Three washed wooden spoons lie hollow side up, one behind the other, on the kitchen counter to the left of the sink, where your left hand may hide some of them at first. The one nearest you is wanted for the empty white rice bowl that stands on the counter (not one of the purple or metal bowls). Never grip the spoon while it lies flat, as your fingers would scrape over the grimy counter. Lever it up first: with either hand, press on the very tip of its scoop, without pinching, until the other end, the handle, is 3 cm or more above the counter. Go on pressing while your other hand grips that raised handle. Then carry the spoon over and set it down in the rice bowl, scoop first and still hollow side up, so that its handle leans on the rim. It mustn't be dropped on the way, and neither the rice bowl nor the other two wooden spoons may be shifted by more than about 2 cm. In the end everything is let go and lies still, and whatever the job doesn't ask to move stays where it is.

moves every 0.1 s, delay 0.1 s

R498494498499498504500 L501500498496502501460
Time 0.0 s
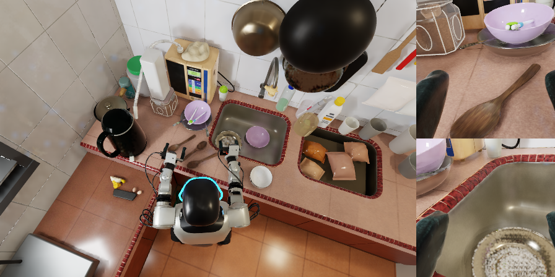C563 R532775391491510599599511507073e536757301 L462764378519506598597514480073e453761287

R496488496497495508500 L502500496493503502460
R493481493495492513500 L505501491487505503460
R490477491494490516500 L507503487484507504460
R487479488493489519500 L509504483482509505471
R487482486492489519500 L509506481482509505488
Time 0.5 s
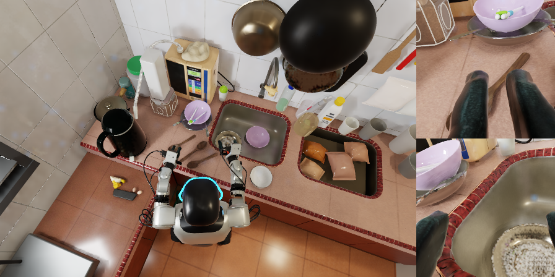C563 R529769388478515596594529517073e538758298 L464764374527523594594514470000e450761287

R486487484491489519500 L511507479482509505500
R485489483491489519500 L512507478483509506500
R484492482490489519500 L512508477483509507500
R485493482489489519500 L512509475483509507500
R484496480488489518500 L512510473484509507500
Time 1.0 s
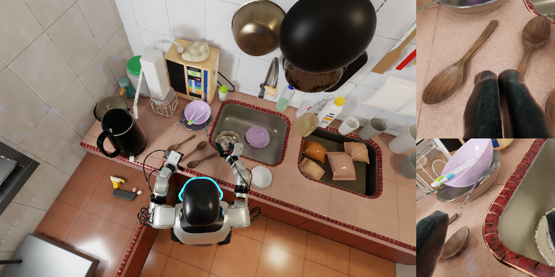C563 R522765380457522588578558524073e540759296 L471767364537549579587512452000e444758289

R484498479488490517500 L512511472484509508500
R484499479487490517500 L510510476486508508500
R484500480487491516500 L508509480488507507500
R488500485490493511500 L503507487492504504500
R489499488492494510500 L500504494496501502500
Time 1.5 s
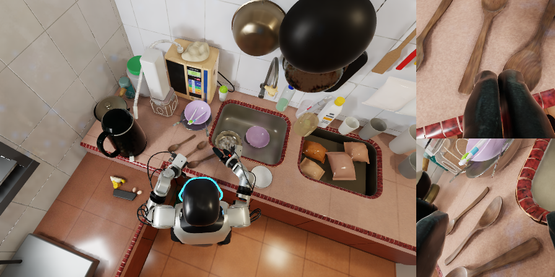C563 R516765372442527577562575520073e540759296 L476770356541564565580509441000e442756292

R490499489493495509500 L497501499
R490500489493495509500 L497500501
R491500490494496507500 L496500501
R494499493496497505500 L496500501
R494499494496497505500 L497500502
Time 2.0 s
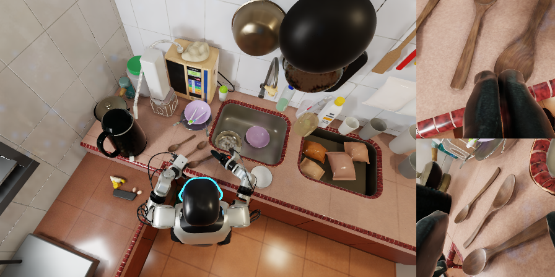C563 R513766368437529572555582516073e539759296 L476770355541565564580509440000e442756293

R494498494496497505500 L496500502
R492499493495497506500 L496500502
R492500493495497506500 L496500502
R494499495497498504500 L496500502
R497498497499498503500 L496500502
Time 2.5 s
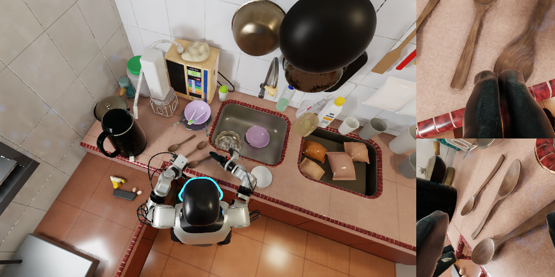C563 R511767366433530568551585513073e538759296 L476770355541565564580509440000e442756293

R498498499 L496500502
R498498499 L496501501
R497498499 L497501501
R498497500
R498497500
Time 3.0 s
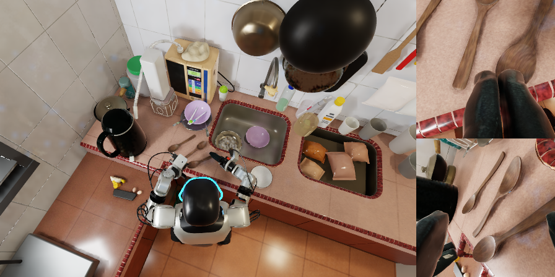C563 R512767366433530568550586513073e538759296 L475770355540565565580509441000e442756293

R498498500
R498498500
R498498500
R499498500
R498498500
R498497500
R498496499 L503506503
R498496497 L507513506
R497496497 L507511504
R498495497 L505512503
R498496496500498501500 L503512501
R498496496e507500497 L503511501
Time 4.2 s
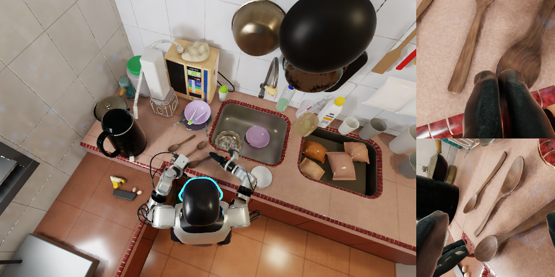C563 R511765365432530567551585513073e538759296 L477776357540565564580509441000e443757292

R498498497e508500496 L502509500
R498497499 L501508500
R496499499 L500508499
L500507500
L500508499
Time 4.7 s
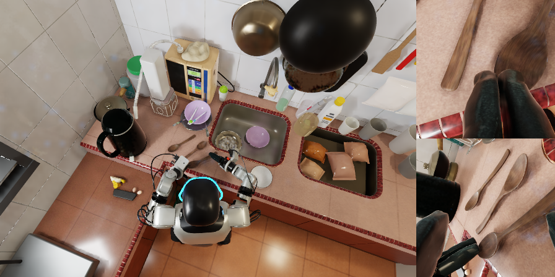C563 R511765365431530566551585514073e540759296 L476779357540565565580509441000e443758289

L500509499
L500506499
Re505500497 L500503500
Re505500497 L500502499
L500502499
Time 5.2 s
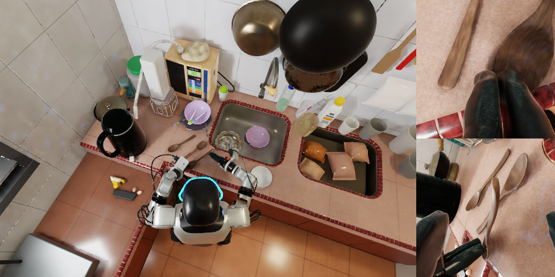C563 R511765364431529566550586514073e540759295 L476781357540564565580509441000e443758288

L500502498
L500502498
L500502498
L500502498
L500502498
L500502499
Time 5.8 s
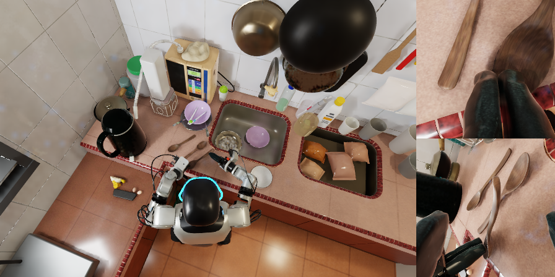C563 R510765364431529566549586514073e541759295 L476781357540564565580510441000e443758288

hold
L500502499
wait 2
R495502507499499501476
R491504512499498502476
R491505512499498501486
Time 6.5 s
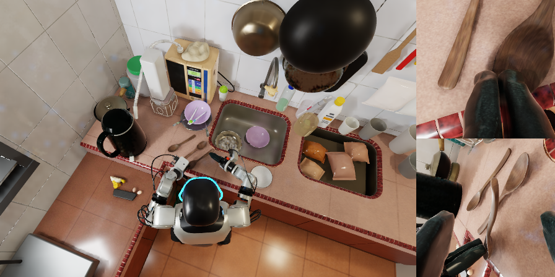C563 R509766367430529565548587514051e541758297 L476781357540564565580510441000e443758288

R491505510
R491504509500498500500
R491503510
R491503508
R494501506
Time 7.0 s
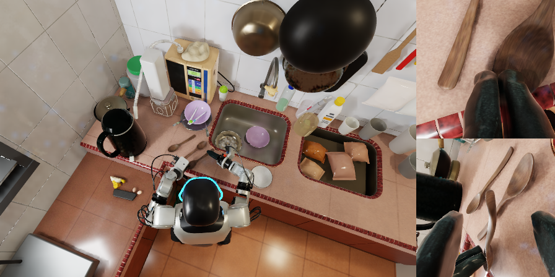C563 R506768370428529564547587513050e540757300 L476781357540564565580510441000e443758288

R494500506
R493499506
R492500507
R492499506
R495499504501499500460
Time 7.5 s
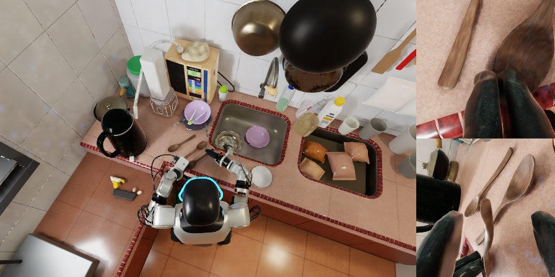C563 R504769372429529564547587513044e539757301 L476781357540564565580510441000e443758288

R496498503501499501460
R497497502501499500463
R498497502501499500482
R499497501
R499497501
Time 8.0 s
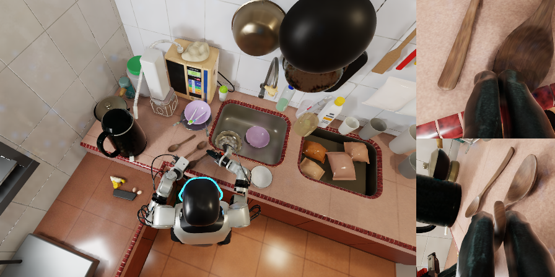C563 R503769372428529563547588513006e539756302 L476781357540564565580510441000e443758288

R499497501
R499497501
R499497501
R498497501
R499497502
R499497501
R499497501
R499497501
R499497501
R499497501
R499497501
R499497501
R499498501
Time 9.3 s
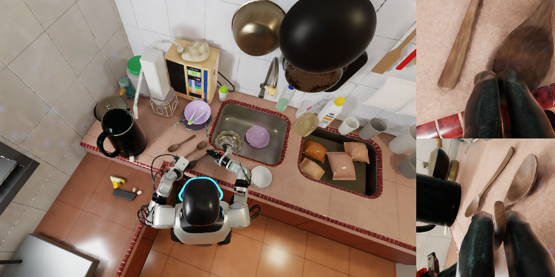C563 R503769372428529563547587513006e539756302 L476781357540564565580510441000e443758288

R499498501
R499498501
R499498501
R499498501
R499498501
R499498501
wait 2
L499488498502500499500
L498476496504500497500
R507488502501501503496 L493460494509498493500
R515477503501501505496 L490447495515496488500
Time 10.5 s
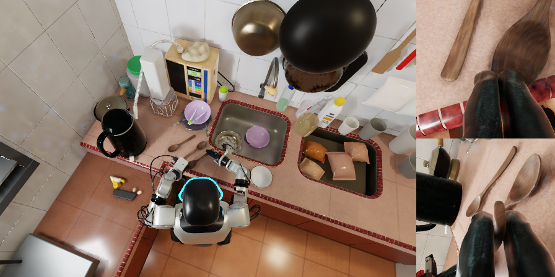C563 R504766373427526564545588515006e540756303 L474776354540562567582507444000e443758285

R525474498500502505496 L488453500517494487500
R532477495499503504496 L487465505516492487500
R534479493500504504496 L488475507515493488500
R537484491500505503496 L490480508513493490540
R538487489500506502496 L491484508511494492540
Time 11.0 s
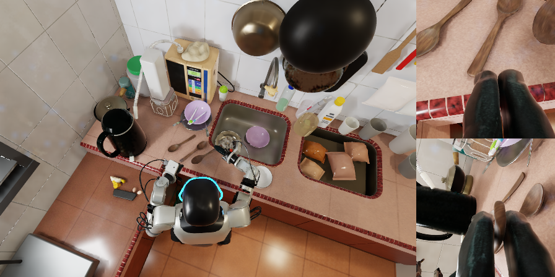C563 R516755373429520568540591515005e544754303 L468769353539547579589501455010e444759277

R539491488499506501496 L493487507509495493540
R540493486499507501496e524498482 L496488506508497496540
R541496484499508501496e526498478 L500488505507500498531
R539496484499508501496 L502488505506501499517
R536495484500508502496 L502489504505501499505
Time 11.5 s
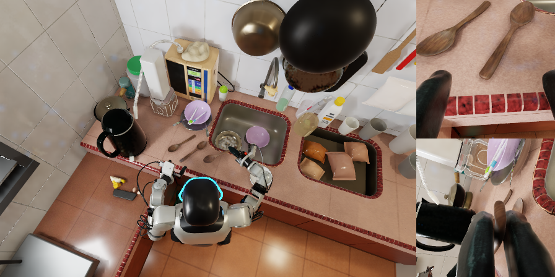C563 R534751368438518576539591510005e553753297 L465768354537542583592498460072e447760274

R541497483500509501496 L503489503505501499500
R541499482499509500496 L503488503505501499500
R541499481500509500496 L503488504505501499500
R541501479499509500496 L504488504505501499500
R541502479499510500496e516493474 L504488504505502499500
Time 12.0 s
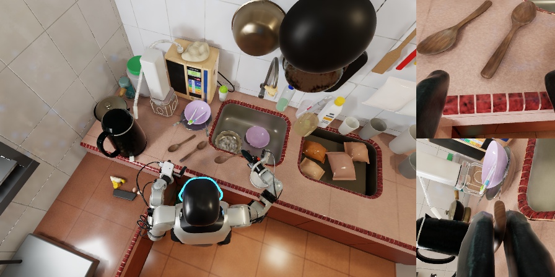C563 R551750361449517584540592506005e558752289 L465769354537543583592498460072e447760273

R541502478499510501496e515492474 L504488504506502500500
R540501478499511501496 L504488504506502500500
R539502478499511502496 L503488504506501500500
R541502476499511501496 L503489503505501500500
R542503474499511501496 L503489503505501500500
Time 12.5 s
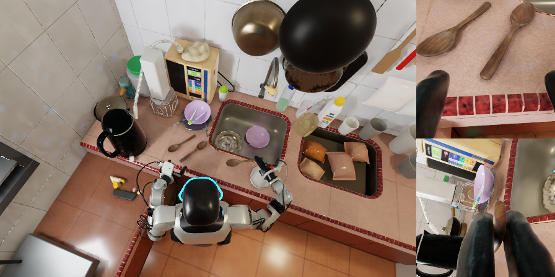C563 R565750354459515590538593501005e563749281 L465768354537542583592497460072e447760273

R541506473498511500496 L503488504505501500500
R540506472498511501496 L503488504505501500500
R540506471498512501496 L503488504505501500500
R540506471498512501496 L504488504505502500500
R538506470498512502496 L504488504505502500500
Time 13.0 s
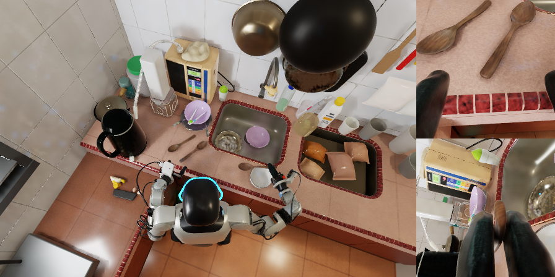C563 R580751345473514595535594496005e565746274 L465768354537542583592498460072e447759273

R535505471498511501496 L503490503504501500500
R530505473498510501496 L502491502504501500500
R526504477498508501496 L502492502504501500500e495498500
R520503482498506500496e505488487 L502492502504501499500
R517503484498506500496 L503493502504501499500
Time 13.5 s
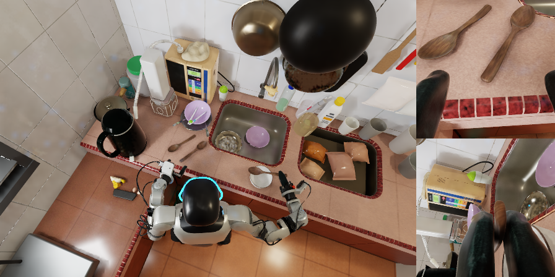C563 R591753336484513598531595493005e567743269 L465767354537541583591499460072e446759274

R514503486498505500496 L503494502503501499500
R513501487499504501496 L503494502
R512503487498504501496 L502494502
R512504486497504500496 L502494502
R511504486497504500496 L502494502
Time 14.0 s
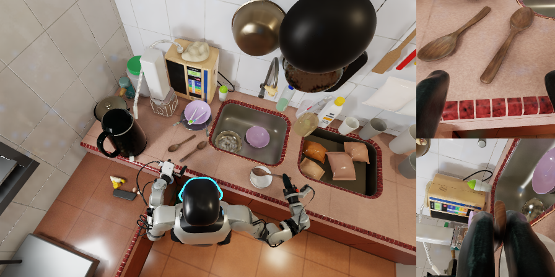C563 R595753333488510599529595493005e568741267 L465767354538540583591498459072e446759274

R512504486496504500496 L502494502
R511502488497503500496 L502494502
R509501490497503499496 L502494502
R507502492496502499496 L501495501
R505502492496502499496 L501497501
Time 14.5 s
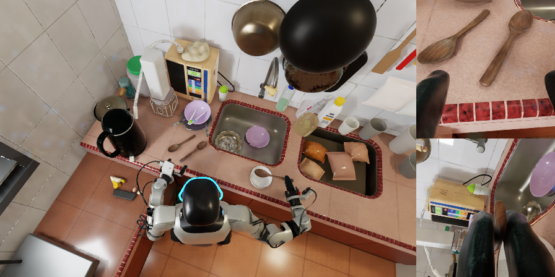C563 R596753332489511599528596493005e568740267 L466766354538539584591499459072e445759274

R505502492496502499496 L501497501
R505502492497502499496 L500498501
R505501493497501499496
R505501493497501499496
R505502493497501499496
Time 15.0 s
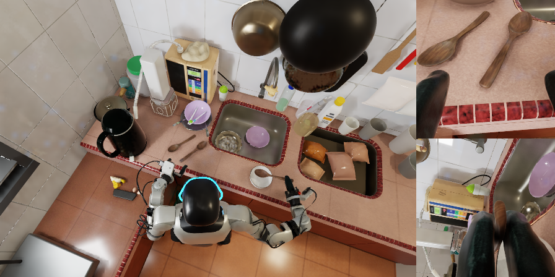C563 R596753332490511599529596493005e568740267 L466766355538539584591499459072e445759274

R505502493497502499496
R505502493496502499496
R505502493496502499496
R504500493497501500496
R504500493
